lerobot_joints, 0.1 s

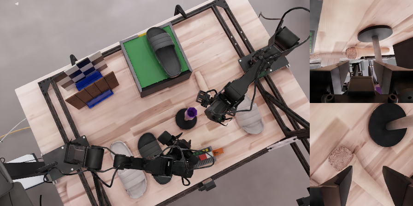R joints 19 93 61 -48 7 -25, -82 -154 95, 5 21 -98, 72 67 18, 44. L joints -34 118 71 -9 -47 -38, -155 7 90, 39 -73 -56, 91 39 13, 43. Camera -164 170 1386, 16 -9 -98, -45 -89 1
{"right_j1.pos": 18.9, "right_j2.pos": 92.8, "right_j3.pos": 60.9, "right_j4.pos": -47.5, "right_j5.pos": 7.0, "right_j6.pos": -25.3, "right_grip.pos": 55, "left_j1.pos": -34.3, "left_j2.pos": 117.8, "left_j3.pos": 71.4, "left_j4.pos": -9.0, "left_j5.pos": -47.0, "left_j6.pos": -37.8, "left_grip.pos": 54}

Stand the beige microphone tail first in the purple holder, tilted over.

{"right_j1.pos": 13.8, "right_j2.pos": 92.8, "right_j3.pos": 60.3, "right_j4.pos": -51.0, "right_j5.pos": 3.9, "right_j6.pos": -45.0, "right_grip.pos": 55, "left_j1.pos": -31.8, "left_j2.pos": 123.4, "left_j3.pos": 70.9, "left_j4.pos": 2.2, "left_j5.pos": -57.3, "left_j6.pos": -41.4, "left_grip.pos": 55}
